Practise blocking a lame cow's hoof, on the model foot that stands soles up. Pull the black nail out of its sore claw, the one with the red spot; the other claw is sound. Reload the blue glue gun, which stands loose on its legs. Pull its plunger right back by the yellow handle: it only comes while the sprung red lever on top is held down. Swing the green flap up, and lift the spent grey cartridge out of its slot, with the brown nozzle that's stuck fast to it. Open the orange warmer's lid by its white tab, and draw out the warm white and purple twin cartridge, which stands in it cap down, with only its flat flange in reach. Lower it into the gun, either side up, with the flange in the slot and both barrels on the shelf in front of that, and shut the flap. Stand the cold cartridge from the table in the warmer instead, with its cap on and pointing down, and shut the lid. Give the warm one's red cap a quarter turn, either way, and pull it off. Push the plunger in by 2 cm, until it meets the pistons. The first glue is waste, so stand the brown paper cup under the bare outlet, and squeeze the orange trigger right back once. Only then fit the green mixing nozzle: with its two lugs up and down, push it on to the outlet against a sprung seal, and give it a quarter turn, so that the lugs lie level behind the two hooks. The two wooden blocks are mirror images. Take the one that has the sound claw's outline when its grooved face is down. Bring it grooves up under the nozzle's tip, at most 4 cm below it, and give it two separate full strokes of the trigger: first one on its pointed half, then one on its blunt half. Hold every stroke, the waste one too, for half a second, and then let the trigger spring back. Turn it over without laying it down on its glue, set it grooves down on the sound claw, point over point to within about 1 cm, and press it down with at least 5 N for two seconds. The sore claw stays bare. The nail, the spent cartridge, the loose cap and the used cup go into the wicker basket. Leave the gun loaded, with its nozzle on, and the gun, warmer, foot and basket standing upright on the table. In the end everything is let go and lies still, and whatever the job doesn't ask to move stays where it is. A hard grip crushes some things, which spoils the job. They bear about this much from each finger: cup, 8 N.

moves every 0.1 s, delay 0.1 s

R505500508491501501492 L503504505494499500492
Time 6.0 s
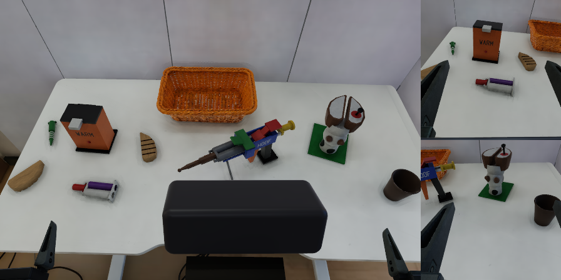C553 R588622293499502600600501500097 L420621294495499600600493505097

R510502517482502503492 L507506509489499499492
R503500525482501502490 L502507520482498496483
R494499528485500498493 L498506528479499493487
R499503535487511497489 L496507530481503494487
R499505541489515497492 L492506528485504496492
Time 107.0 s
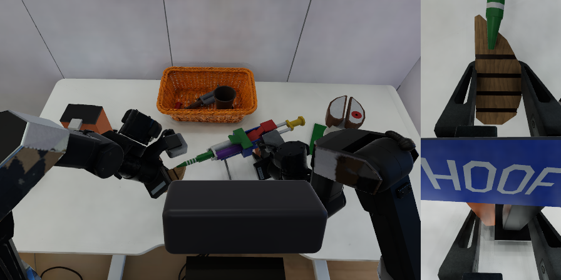C553 R534665364470546583590485541043 L477654334543587525550501413040

R498500499499500501490
R496499498499500503490
R493500497497500506514
R491499496496500508511
R492498496497500506530
R496498498498500504523
R498500499499500502512 L510500507
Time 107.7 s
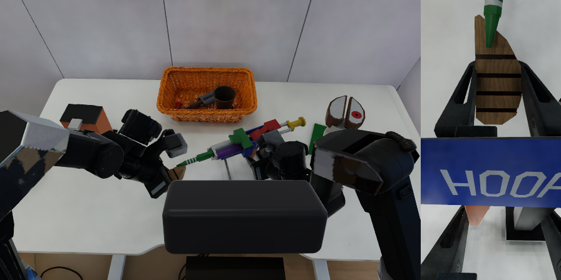C553 R531664362466547581591494541076 L477654334543587525550501413040

L520500513
L526500516
L525501515
L515500509
L506500503
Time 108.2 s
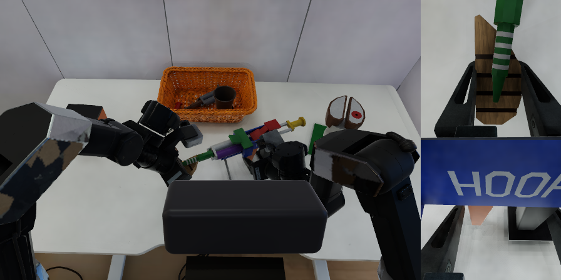C553 R531664362466547581591494541077 L486654341543587526550501414040

R501500500500500500487
R502500501501500499487
R505501502502500496478
R506501502502500494485
R506501503503500494471
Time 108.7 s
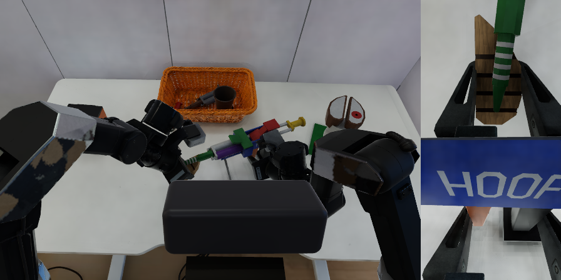C553 R533664363468547582591490541054 L486654341543587525550500414040

R507501503503500493476
R503501501502500497485
R502501500501500498487
R502501500500500498487
R502501500500500498487
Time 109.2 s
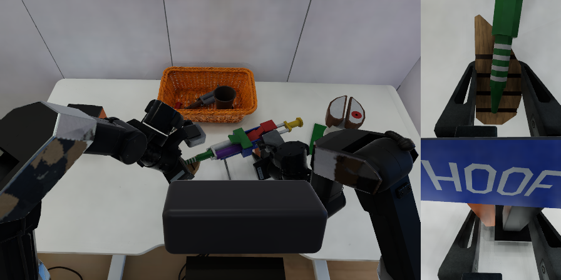C553 R534664364470546584590485541043 L486654341543587525550500413040

hold
R502501500
hold
hold
hold
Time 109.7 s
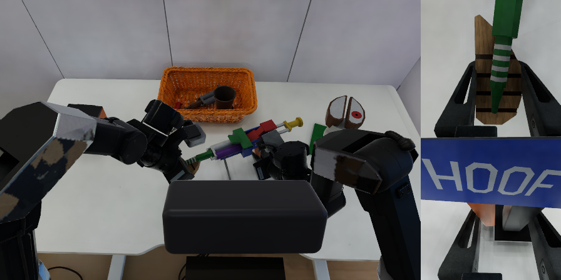C553 R534664364470546584590484541043 L486654341543587525550500413040

hold
R499501499499501502490
R496500498498500504490
R492499497497500507514
R489499496496500510511
R490498496497499507526
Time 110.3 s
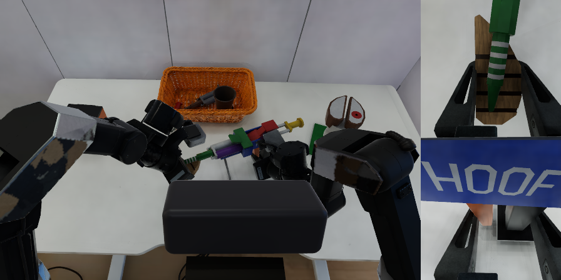C553 R533665363469547583591491540055 L486654341543587525550500413040

R493498497498499505518
R501492487499499502510 L487500494
R506485476 L473500488
R509469465500498506500 L462495496497490496490
R509458459499497511500 L459489508496479491490
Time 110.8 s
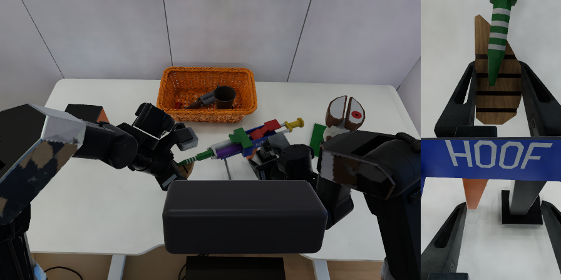C553 R536660355467549581591495540073 L478654338543587525554498416040

R503451472497500521500 L474480520495474485490
R498451486494504530500 L490475524493474481490
R495455499493508532493 L511469526493478477490
R494459505493511531493 L524464525492481475490
R491458507493510531500 L536463522491483474490
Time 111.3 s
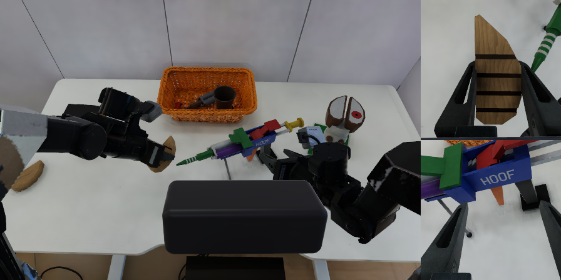C553 R536638349456540580585546524067 L478639350559571537578459454040

R491458507493509531500 L542465519491483475490
R491455507493509531500 L544471518491482476490
R491455506492508531500 L543473518491481476490
R491455506492508531493 L541475519491483476490
R491455506493508532493 L541475519491485475490
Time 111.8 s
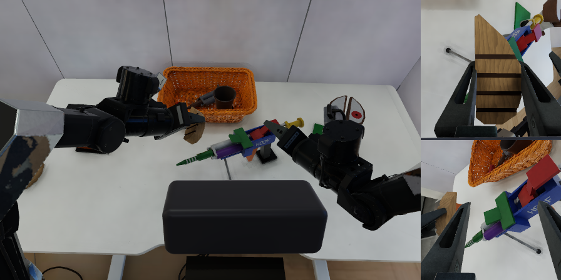C553 R534621352453531583556583500064 L497625359571551549563423488040

R491456506492507532500 L542473519490487473490
R491457506492506531500 L544471518490490471490
R492461504494505527500 L544471518490491471490
R493465503495504523500 L544473518491491471490
R494479500497501513500 L537478515493492475490
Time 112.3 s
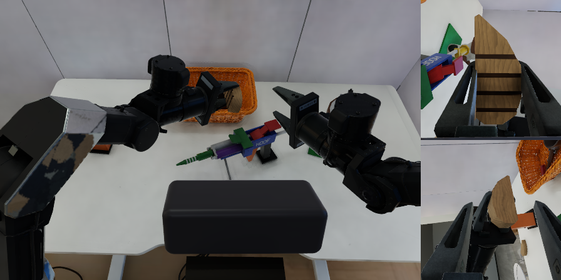C553 R532604355453521586509598480060 L517610369578522559515402516040

R495489499500498504500 L529483512494493479490
R496496498 L515491507497496489490
R496497499 L506497501
R495496498501498502500 L500498500
R495496498501498502500 L500497500
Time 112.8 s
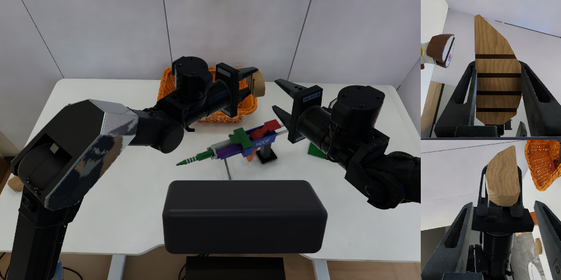C553 R532602355452521585507598480060 L525607372577512563496403523040

R497497499 L500498500
R498499499
R498499499
hold
hold
